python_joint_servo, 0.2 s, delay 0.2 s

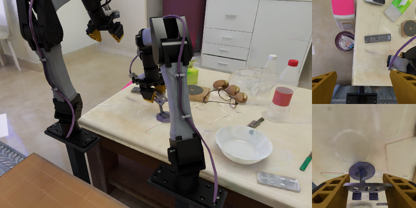R joints 46 121 101 -71 7 -37, 290 44 74, 7 -11 -99, 99 -11 8, 53. L joints 11 81 97 -81 7 3, 296 268 281, 42 -4 -91, 10 -99 9, 87. Camera -417 -381 527, 74 44 -51, 51 -86 0
right.servo_j([0.805, 2.115, 1.756, -1.244, 0.126, -0.647])
right.gripper.move(0.053)
left.servo_j([0.197, 1.419, 1.687, -1.420, 0.123, 0.053])
left.gripper.move(0.087)

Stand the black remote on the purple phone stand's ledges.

right.servo_j([0.666, 1.752, 1.253, -0.577, -0.032, -0.238])
right.gripper.move(0.012)
left.servo_j([0.147, 1.744, 1.766, -1.339, 0.243, -0.821])
left.gripper.move(0.080)
